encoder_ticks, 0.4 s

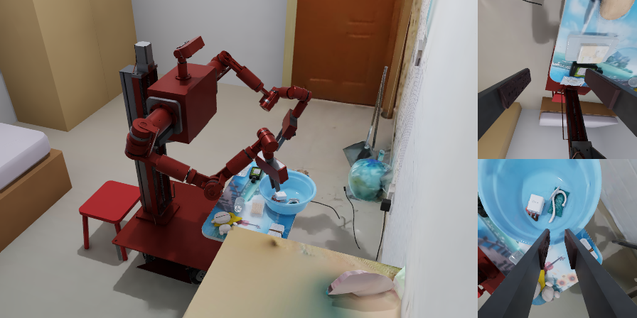R joints 157 -99 -114 -66 30 116 -17, 447 -88 164, 15 21 -97, 81 -58 0, 21. L joints -136 -77 136 -88 -68 121 -73, 349 288 140, -41 -9 -91, 24 -97 -1, 80. Camera 784 -1473 1279, -28 78 -56, 94 34 0
3831,924,748,1292,2391,3363,1852,21,502,1175,3595,1046,1275,3426,1214,80

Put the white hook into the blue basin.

done
